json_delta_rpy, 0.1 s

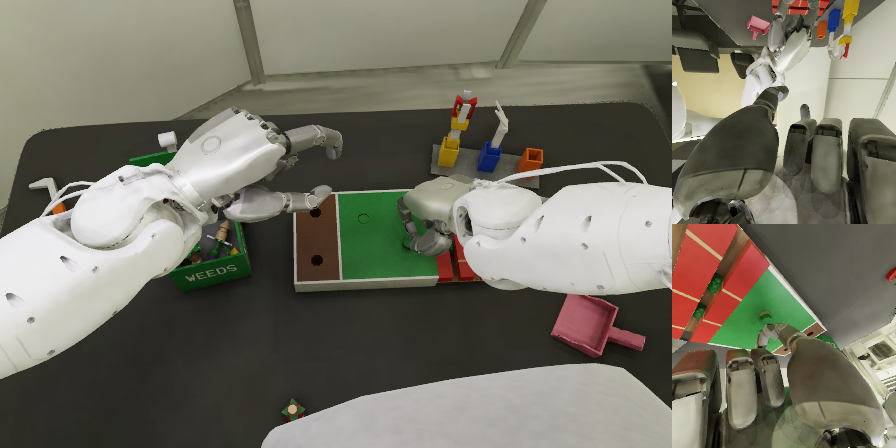R 502 -55 67, -1 17 -99, -100 -1 0, 0, tips -41 -88 189, -40 -90 189, -28 -73 100, -8 -77 94, 10 -85 84. L 487 70 279, 20 -80 -57, 74 -26 62, 30, tips -50 73 195, -48 111 193, -28 77 99, -7 79 94, 11 86 83. Camera 174 71 766, 45 -2 -89, -4 -100 0

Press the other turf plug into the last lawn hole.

{"right": {"position": {"x": -0.2, "y": 0.1, "z": -3.4}, "rotation": {"roll": 0.0, "pitch": 0.1, "yaw": 0.0}}, "left": {"grip": 0.35}}
